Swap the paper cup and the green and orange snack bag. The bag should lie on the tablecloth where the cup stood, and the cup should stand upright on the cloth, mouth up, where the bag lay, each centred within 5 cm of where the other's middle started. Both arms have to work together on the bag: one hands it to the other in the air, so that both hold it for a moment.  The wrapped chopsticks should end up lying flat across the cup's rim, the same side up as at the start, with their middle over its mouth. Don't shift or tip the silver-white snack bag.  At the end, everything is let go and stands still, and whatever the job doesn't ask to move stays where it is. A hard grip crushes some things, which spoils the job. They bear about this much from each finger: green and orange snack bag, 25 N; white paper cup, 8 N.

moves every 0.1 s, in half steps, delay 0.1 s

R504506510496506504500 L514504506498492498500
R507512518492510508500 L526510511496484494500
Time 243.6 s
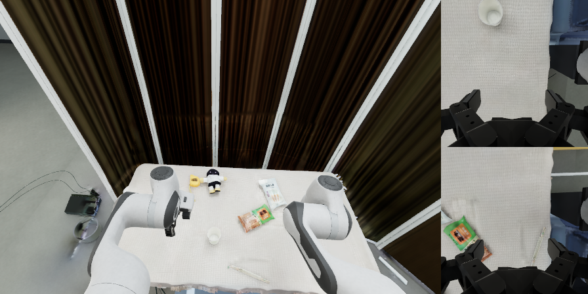C546 R586713340500600499490499401085e577627224 L459715346500600497494497400085e453627231

R513522534486518514500 L549518520492470490500
R516532548479524519500 L569526530490460486500
R520542557475530523471 L581532537485452484460
R522546565471532523471 L587536541483450485460
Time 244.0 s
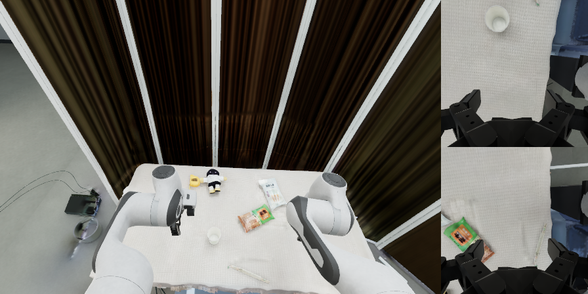C546 R588715344492600495481494402081e578624232 L466717348506600495510494401081e454626235

R522548567467532525475 L587536543483448485460
R522548567467532525484 L589536543483446483460
R520546565465532525494 L589536543483446483460
R520544565467532525500 L589536543483446483460
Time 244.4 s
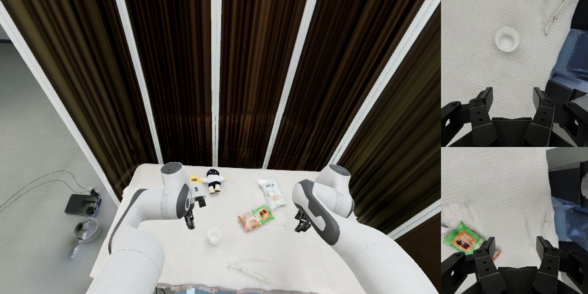C546 R591722353479597486468480407056e581620250 L478721354516598492534487407045e455622245

R520542563467532525500 L587538541483446483460
R520542563467530525500 L587538541483446483464
R518542563467530525500 L587540541483446483473
R518542565467530527500 L587540541483446483483
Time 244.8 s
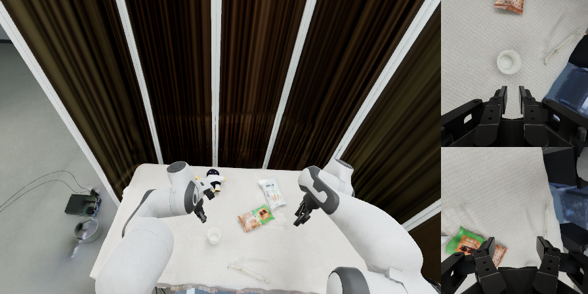C546 R594728360465591478458464417056e584621269 L490726359527596491555477419008e457620254

R518544565467530527500 L587542541481448483492
R518544565467530527500 L587544539481448483500
R518546565467530527500 L587546541481446483500
R518546565469530527500 L587546541483446483500
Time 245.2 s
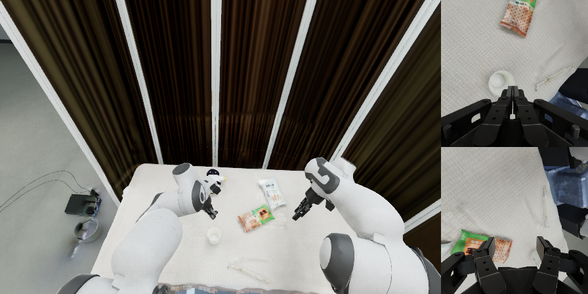C546 R596733368451583473451449429056e588626286 L501731364537593493571467437001e458620263

R516546566469530527500 L585548539483446485499
R516546566469530525500 L585550539483446485499
R516546566469530527500 L583552537483446483499
R516548566469530527500 L581552539483446483499
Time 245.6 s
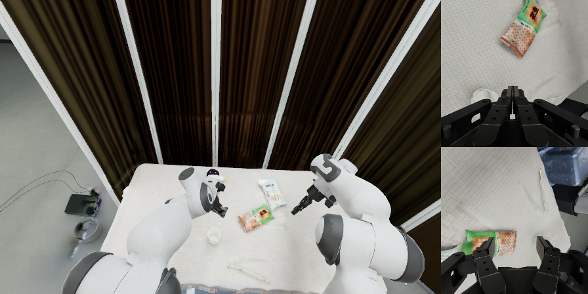C546 R598740377437573473448435445056e593634300 L513737369546589498581458460001e460620272

R514548566469530527500 L579556537483446483499
R514550566469530527500 L579558539483446483499
R512552564471528527500 L577562537483448483499
R510552564471528527500 L575566538481448483499
